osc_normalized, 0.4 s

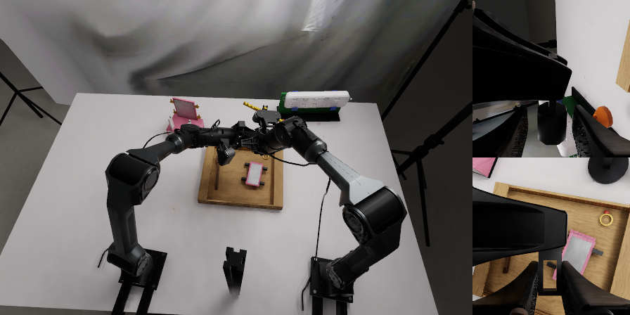R 347 -53 203, 32 32 -89, 19 -94 -27, 18. L 383 -42 206, 18 -94 -28, 7 30 -95, 36. Camera -119 -6 930, 51 2 -86, 5 -100 0

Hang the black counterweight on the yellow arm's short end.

[0.000, 0.000, 0.000, 0.000, 0.000, 0.000, 1.00, 0.001, -0.003, 0.000, 0.000, 0.000, 0.000, 0.26]
